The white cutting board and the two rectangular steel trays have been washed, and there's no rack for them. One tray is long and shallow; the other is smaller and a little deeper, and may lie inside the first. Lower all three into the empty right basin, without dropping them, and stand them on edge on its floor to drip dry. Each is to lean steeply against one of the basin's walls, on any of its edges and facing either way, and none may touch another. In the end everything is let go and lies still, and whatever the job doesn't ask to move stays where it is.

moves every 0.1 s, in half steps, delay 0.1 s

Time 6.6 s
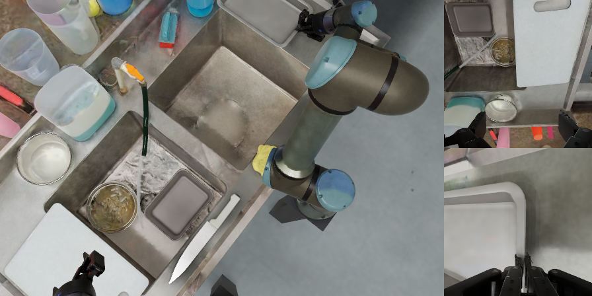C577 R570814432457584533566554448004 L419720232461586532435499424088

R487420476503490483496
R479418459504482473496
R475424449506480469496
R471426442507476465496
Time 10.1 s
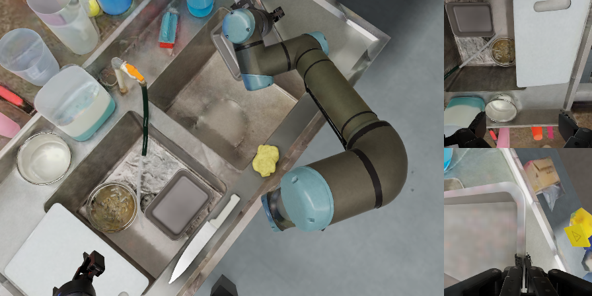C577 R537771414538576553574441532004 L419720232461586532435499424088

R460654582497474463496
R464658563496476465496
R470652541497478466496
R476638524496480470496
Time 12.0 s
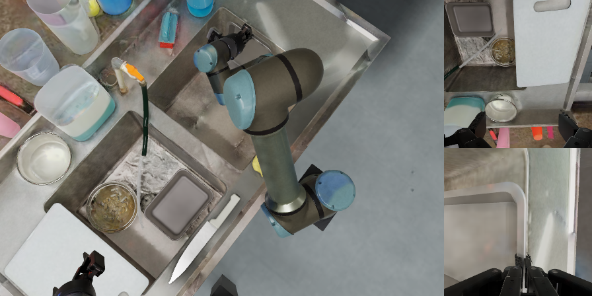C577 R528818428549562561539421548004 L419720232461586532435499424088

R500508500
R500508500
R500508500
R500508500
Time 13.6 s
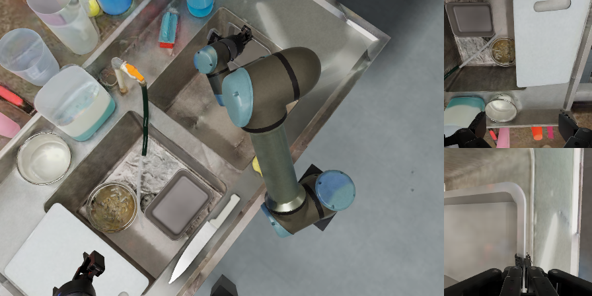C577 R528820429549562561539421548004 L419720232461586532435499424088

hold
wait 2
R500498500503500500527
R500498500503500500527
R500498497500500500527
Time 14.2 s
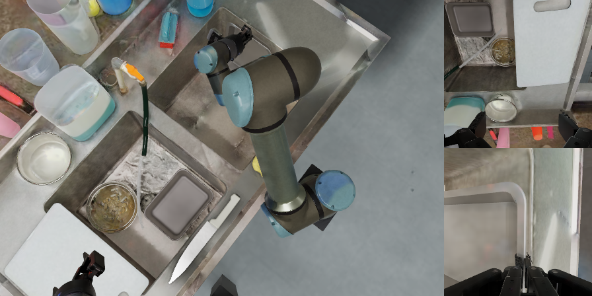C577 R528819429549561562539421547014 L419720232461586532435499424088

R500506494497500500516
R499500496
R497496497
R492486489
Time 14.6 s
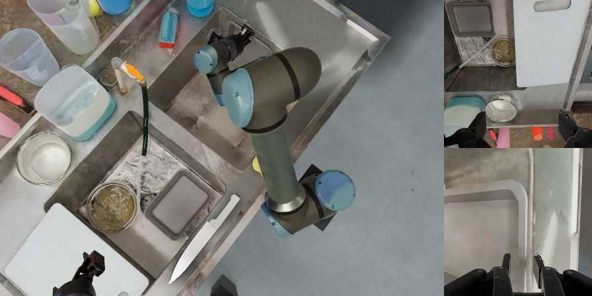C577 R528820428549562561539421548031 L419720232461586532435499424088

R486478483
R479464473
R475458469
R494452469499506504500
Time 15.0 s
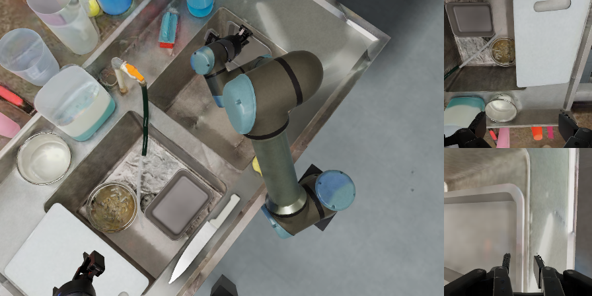C577 R525814424549562561539421548031 L419720232461586532435499424088

R519454473496512507500
R544444471491518514500
R552436468489522517500
R548438469490520518500
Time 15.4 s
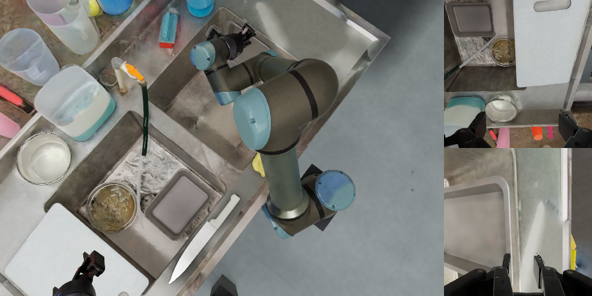C577 R530804419550568553549427547031 L419720232461586532435499424088

R541450473491518514500
R521474485496510507500
R510488493
hold
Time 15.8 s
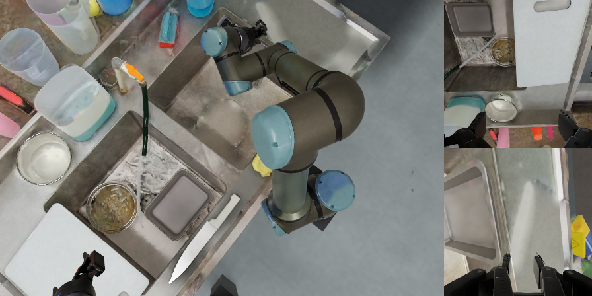C577 R535798415550573546557432546031 L419720232461586532435499424088

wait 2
R507500504
R528496517496506504500
R562490534490512507500
R597480547484520513500
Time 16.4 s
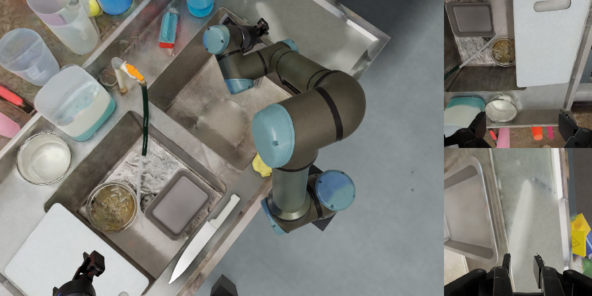C577 R539798417550575544559433546031 L419720232461586532435499424088

R628470553483526517500
R658460552480532523500
R682448542480536525500
R699438525481540530500
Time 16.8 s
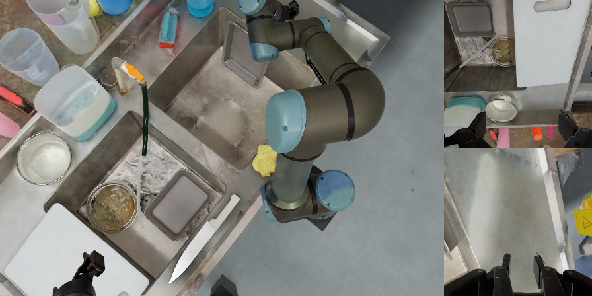C577 R568791427546586523576449540031 L419720232461586532435499424088

R706428504484542532500
R709418484487544535500
R704410461490544538500
R690404444494544537500
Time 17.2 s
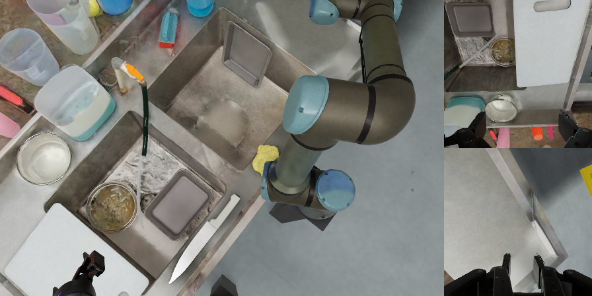C577 R606777425529596504594471520031 L419720232461586532435499424088

R670402430498542535500
R645406424500540531500
R621414426503534528500
R592426434506528523500
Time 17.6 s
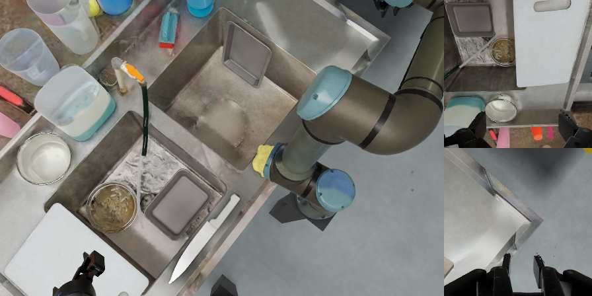C577 R634760412508600498600492495031 L419720232461586532435499424088

R565442449506522517500
R538464468504514510500
R517484486501506504500
R504494496
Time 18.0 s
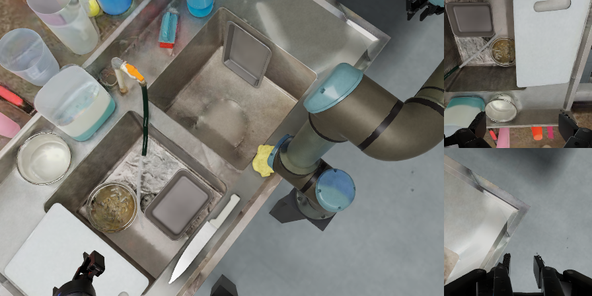C577 R643752404500600500599500485031 L419720232461586532435499424088

hold
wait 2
L497508503499498499500
L490530513490494496500
L479564527479488490500
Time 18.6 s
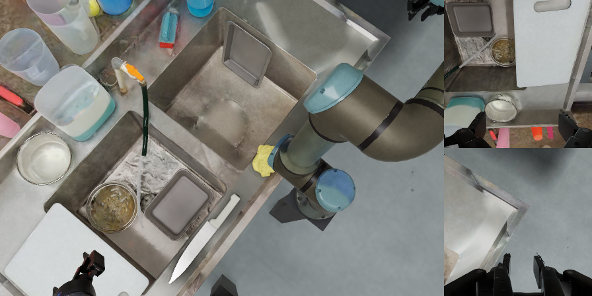C577 R643752404500600500599500485031 L418722233461587530436498423088

L472600539466482486500
L467626544458476483500
L469646545446472486500
L472660542439472490500
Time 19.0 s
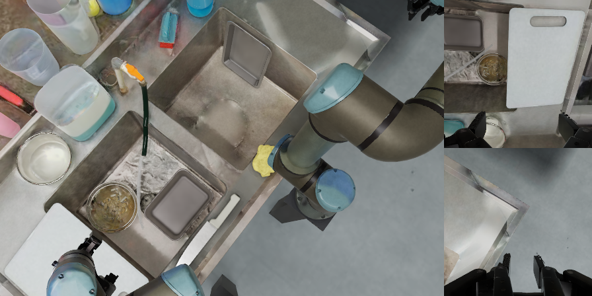C577 R643752404500600500599500485031 L413743240468595501447483417088

L477666539432474500500
L481668532429478508500
L487662527426482517500
L491654520426488522500
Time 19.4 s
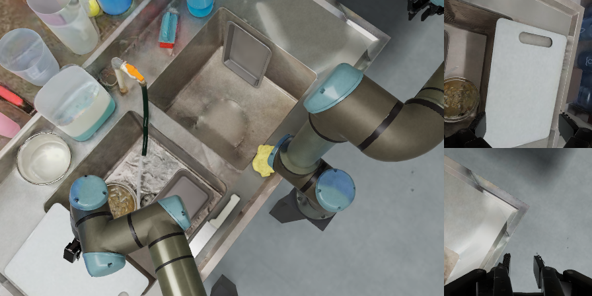C577 R643752404500600500599500485031 L409774247469584455460445426088

L494642517431496529500
L496630516436504532500
L497616514442512532500
L499602513449516531500
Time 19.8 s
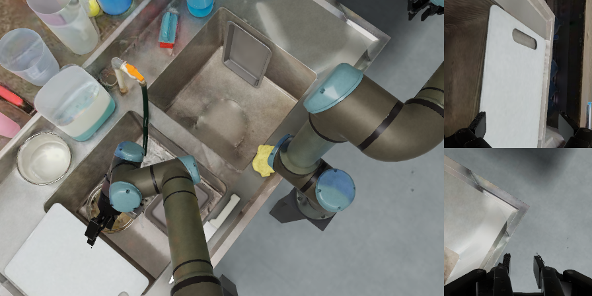C577 R643752404500600500599500485031 L408799249455550426474414457088

L500588511457518528500
L500572511467518524500
L500552508474514517500
L500532506484510510500
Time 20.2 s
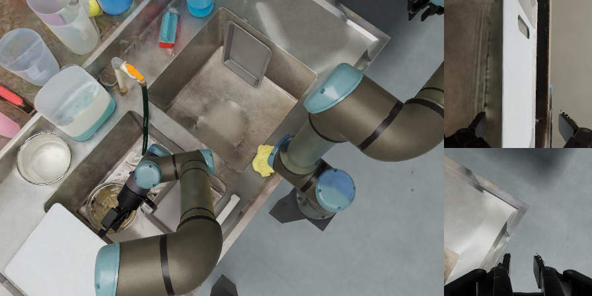C577 R643752404500600500599500485031 L408812251442526423485403479088

L500514503493504504500
hold
hold
hold
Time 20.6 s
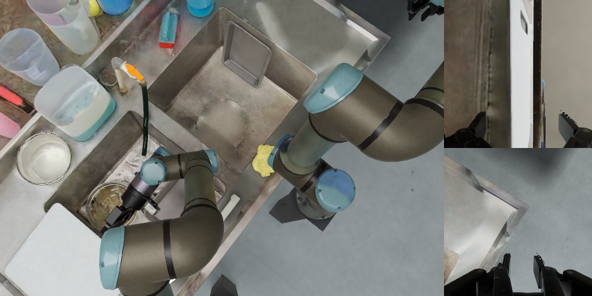C577 R643752404500600500599500485031 L408815251439521423487402484088

hold
L497502497500500500460
L494504494500500500460
L493506493500500500460
L493508490500500500472
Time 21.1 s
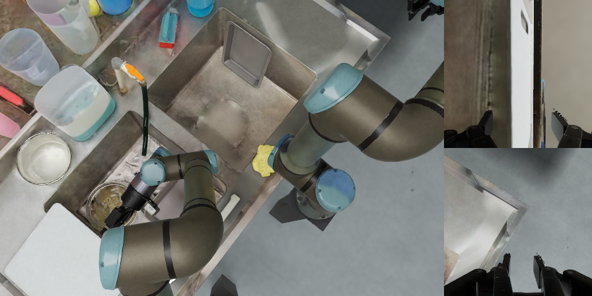C577 R643752404500600500599500485031 L408815251439521424487402484058

L493508490500500500487
L493508490
L489510486
L486516480
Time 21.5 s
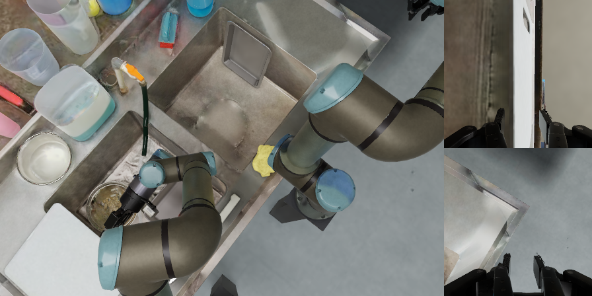C577 R643752404500600500599500485031 L407817250439521424487402484046

L486514480
L486514480
L482512479
L483512480
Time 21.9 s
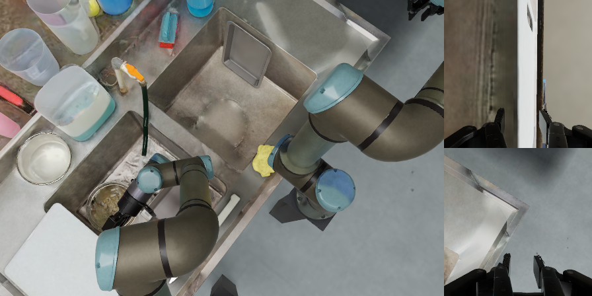C577 R643752404500600500599500485031 L404819246439521424487402484046

L483508480
L483506477
L487504482
L492504486
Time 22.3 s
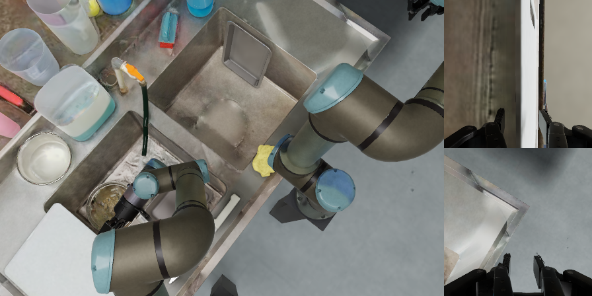C577 R643752404500600500599500485031 L401821242439520424487402484046

L490504487
L490502487
L492502491
L497500497501500499460
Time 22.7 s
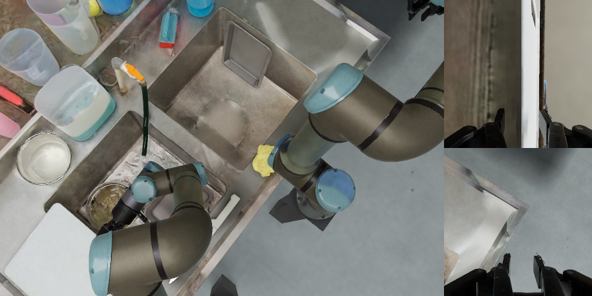C577 R643752404500600500599500485031 L399821240439520424487402484046

L497500497501500499460
L500498497500500500460
L500498497500500500469
L500498500500500500484
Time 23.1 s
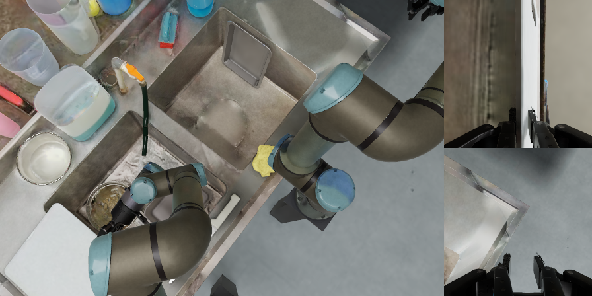C577 R643752404500600500599500485031 L399821240439521424487402484016

L500500500500500500485
L500500500500498500485
L500500500500500500485
hold
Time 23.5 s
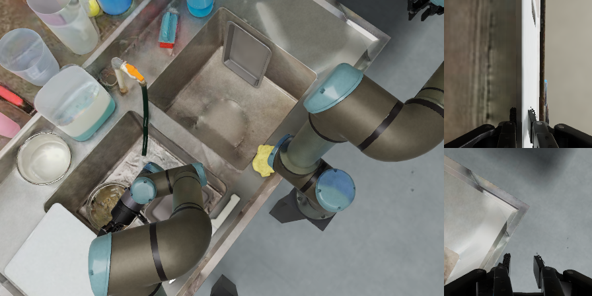C577 R643752404500600500599500485031 L399821240439521423487402483015

hold
hold
hold
L503476503
L504452504
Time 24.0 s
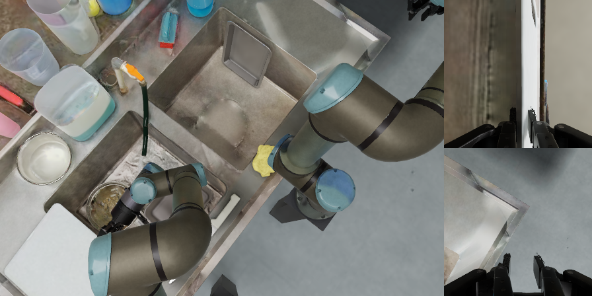C577 R643752404500600500599500485031 L399821240439521424487402484015

L506420509501500499490
L507408510506500497487
L508402511514500489489
L508406511523500483490
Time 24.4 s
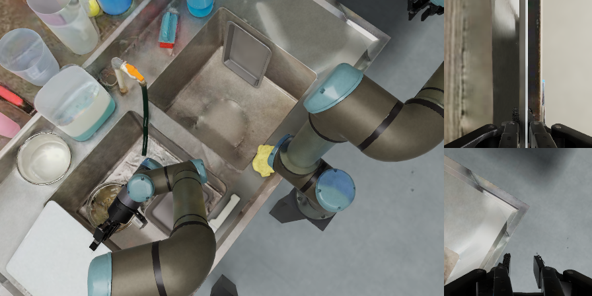C577 R643752404500600500599500485031 L400807241439524424485403482010

L508412509528500478490
L508416509531500475490
L507420507533500473490
L507422510534500472490
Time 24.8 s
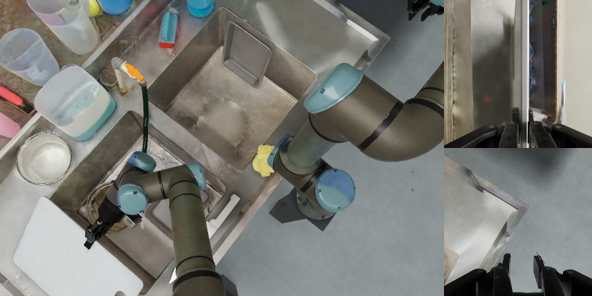C577 R643752404500600500599500485031 L402789244445548432469413463010

L510422510531500475490
L514422511528500475490
L534418511511500480490
L551414512496502484490
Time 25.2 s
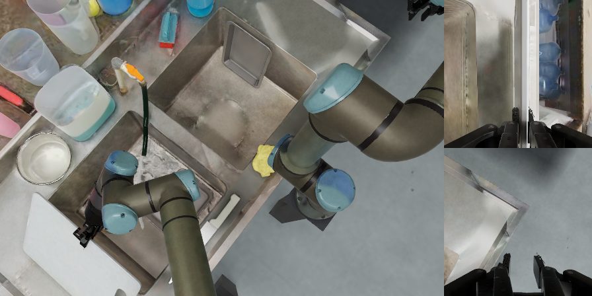C577 R643752404500600500599500485031 L405775246455568442456426448010

L559424512482504490490
L552434510480504494490
L530464507489502497490
L511486503
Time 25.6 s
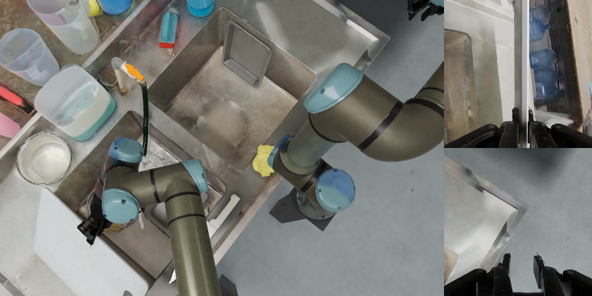C577 R643752404500600500599500485031 L414763247457564436452424457010

hold
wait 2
L507496510501500499490
L527488541509502489490
L559472588521504476490
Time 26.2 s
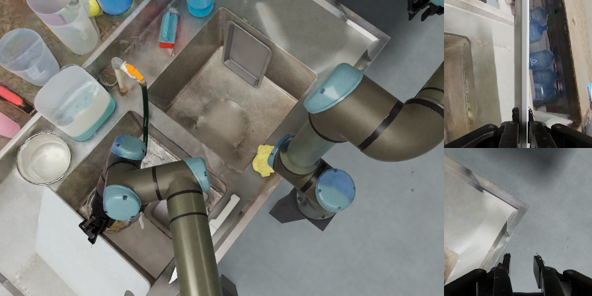C577 R643752404500600500599500485031 L416762250458565437450425456010

L593456633533508462490
L624434665543512452490
L649412682548518446490
L666388685551524444490
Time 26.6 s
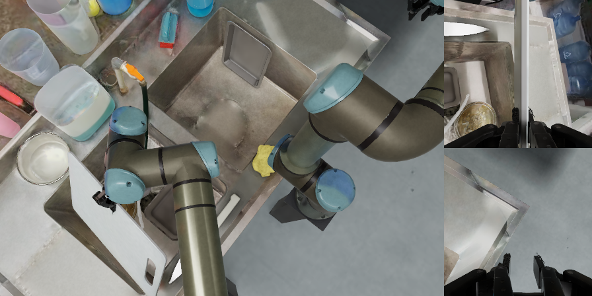C577 R643752404500600500599500485031 L437751277477588458429455445010

L676370675551530444490
L673360652550534445490
L658364622544534454490
L625384587536528465490
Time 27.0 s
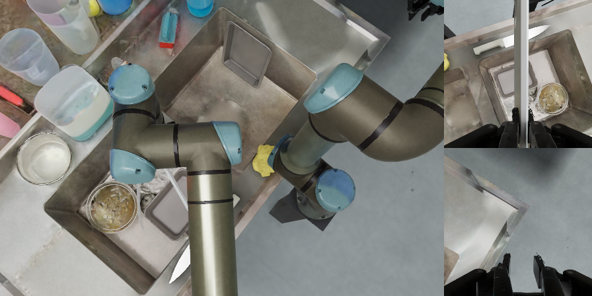C577 R643752404500600500599500485031 L465729303501599487412495452010

L580422553524518479490
L537466523510508490490
L510490507
hold
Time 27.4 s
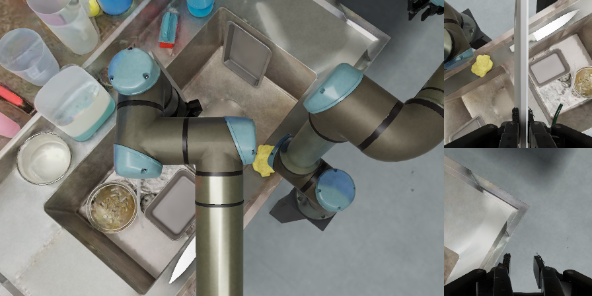C577 R643752404500600500599500485031 L478716312513599499408512462010

hold
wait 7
L501508513501496501490
L507528544500488503490
L512558583496476507490
